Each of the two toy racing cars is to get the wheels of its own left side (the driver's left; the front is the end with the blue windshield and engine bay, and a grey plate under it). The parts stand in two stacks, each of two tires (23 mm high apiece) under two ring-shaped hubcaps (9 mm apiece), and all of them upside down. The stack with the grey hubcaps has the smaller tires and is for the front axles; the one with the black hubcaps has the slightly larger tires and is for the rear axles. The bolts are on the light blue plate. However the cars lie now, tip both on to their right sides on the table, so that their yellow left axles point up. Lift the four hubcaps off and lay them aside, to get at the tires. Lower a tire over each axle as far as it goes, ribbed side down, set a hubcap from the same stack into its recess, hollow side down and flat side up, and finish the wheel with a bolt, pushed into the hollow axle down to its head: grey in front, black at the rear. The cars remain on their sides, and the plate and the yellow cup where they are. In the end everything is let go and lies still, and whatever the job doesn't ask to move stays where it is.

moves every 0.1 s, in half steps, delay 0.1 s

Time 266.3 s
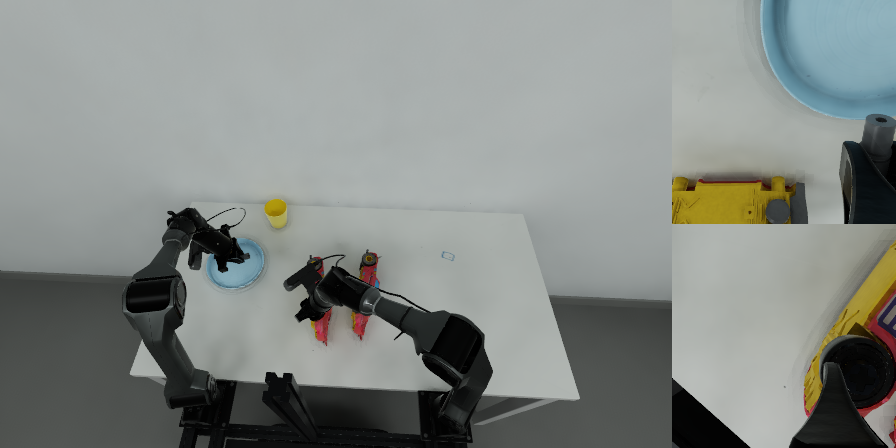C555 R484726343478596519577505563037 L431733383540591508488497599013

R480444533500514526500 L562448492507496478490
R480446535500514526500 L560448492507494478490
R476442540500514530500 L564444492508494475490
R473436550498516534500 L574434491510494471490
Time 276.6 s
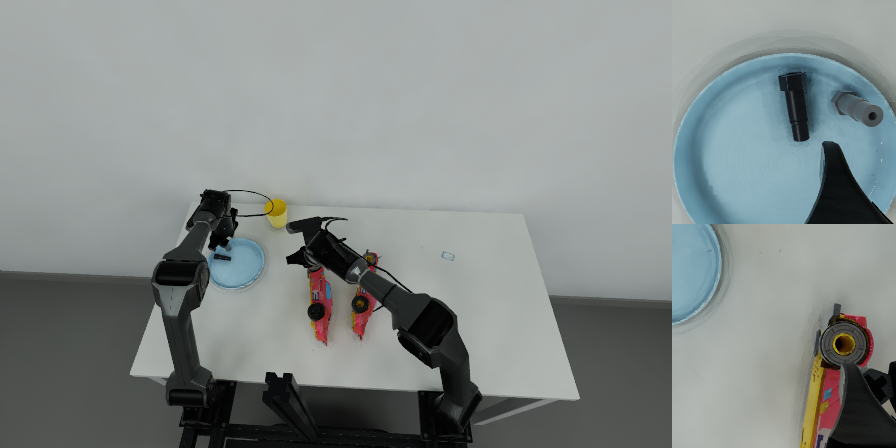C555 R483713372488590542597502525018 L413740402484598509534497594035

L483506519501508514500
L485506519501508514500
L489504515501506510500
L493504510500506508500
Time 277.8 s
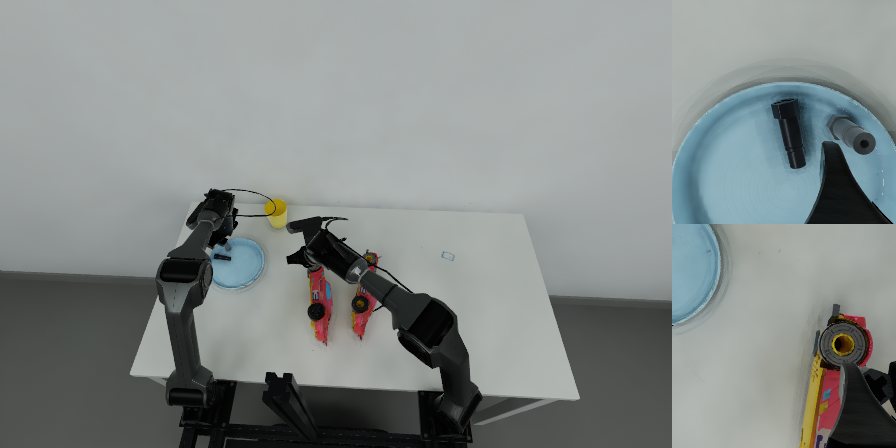C555 R483713373488590542597502525018 L410742404477597510538499593035

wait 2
R498504504 L498508500
R499510510 L494520500
R497514518500500502490 L494532500498498498500
R495518522498500504490 L492540497
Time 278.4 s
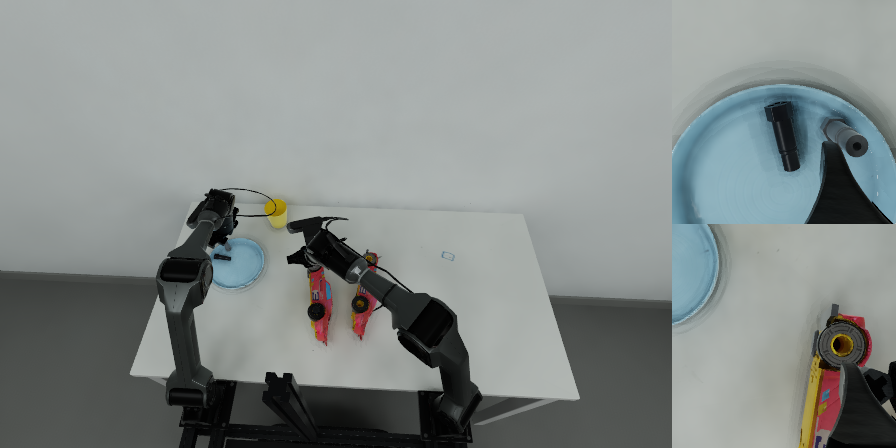C555 R484714373488590542597501524018 L410742406477596512539498592035

R491516523 L492542493
R487510519500496506490 L492538493
R485502513500496506490 L492528493
R485502511502496508490 L492524493
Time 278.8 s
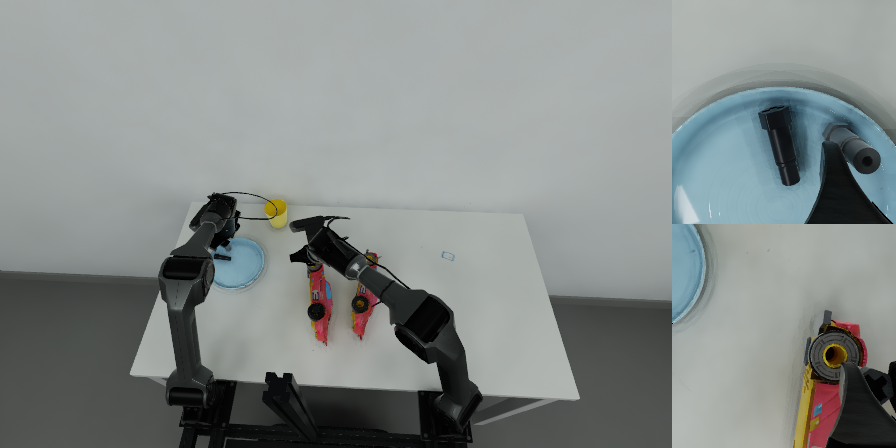C555 R485718376489591541597501524018 L410747406477597512539498592035

R485504509502498508490 L492524493
R485508509500498506490 L491526491
R486508507 L491524491
R488510505 L491518491
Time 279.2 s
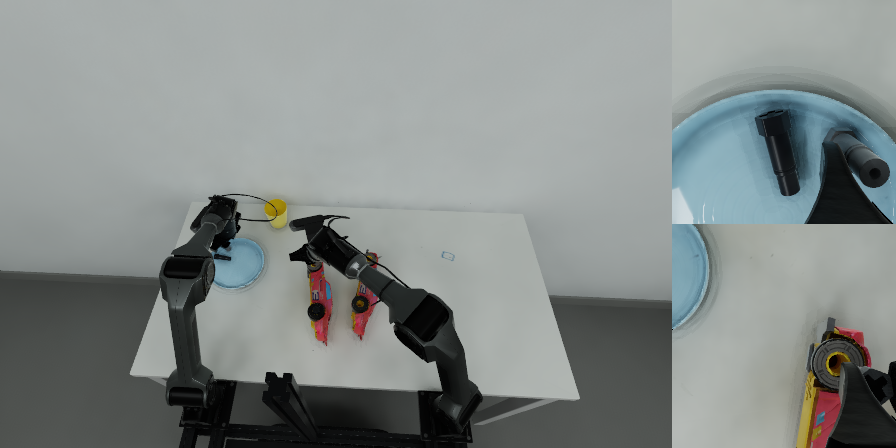C555 R484718377488590541597502525018 L410750406477597512539498592035

R488506503 L491512491
R488500503502498506490 L493508490
R488500503502498506490 L493508490
R488500501 L493508490
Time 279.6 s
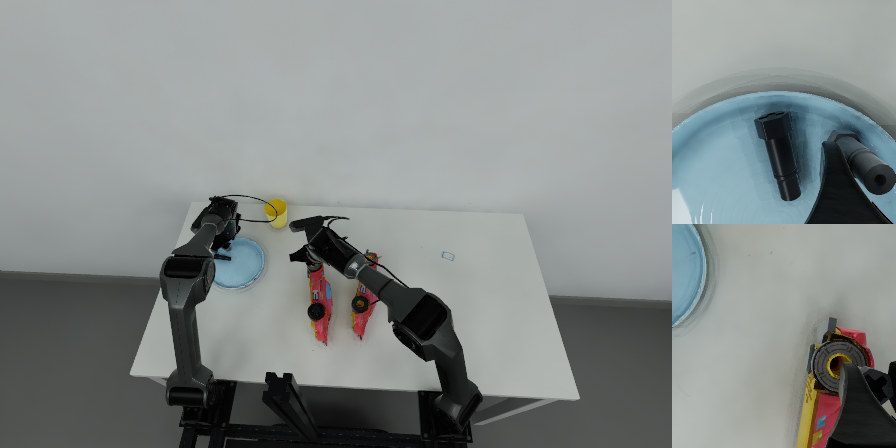C555 R484720377488591541597502525018 L410751406477597512539498592035

R490498501 L493508490
R490498501 L496506492
R492498500 L498502496
R494498500
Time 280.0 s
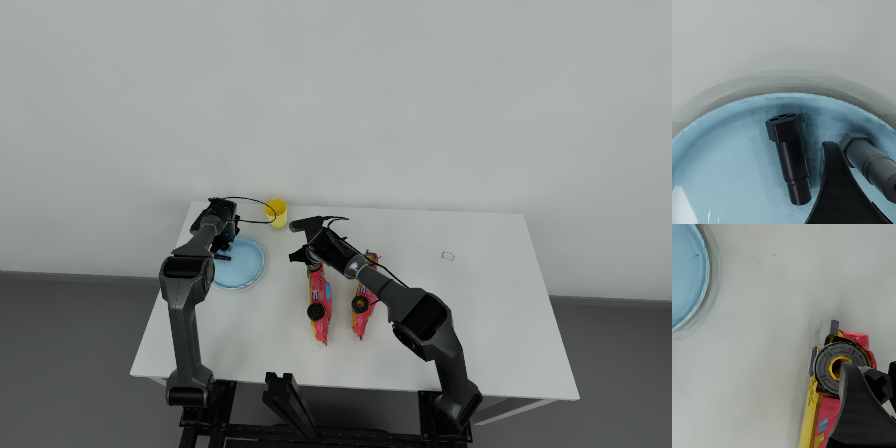C555 R484720378487590541597502525018 L409752405477597510538499592035

R496498498
hold
hold
hold
R498500500 L500498502500500498471
